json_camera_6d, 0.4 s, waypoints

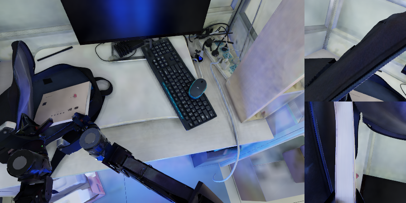R -258 53 683, -64 -53 55, -22 -56 -80, 19. L -393 48 600, -51 -76 40, 79 -60 -13, 0. Camera 807, 1 -44 -90
{"right": {"position": [-0.258, 0.053, 0.683], "rotation": [-0.733, 0.635, -0.242, -0.221, -0.560, -0.798], "gripper": 0.019}, "left": {"position": [-0.393, 0.048, 0.600], "rotation": [-0.341, -0.244, -0.908, 0.788, -0.600, -0.135], "gripper": 0.000}}

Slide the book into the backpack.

{"right": {"position": [-0.257, 0.056, 0.689], "rotation": [-0.736, 0.636, -0.234, -0.238, -0.565, -0.790], "gripper": 0.029}, "left": {"position": [-0.394, 0.048, 0.600], "rotation": [-0.341, -0.246, -0.908, 0.788, -0.601, -0.133], "gripper": 0.000}}
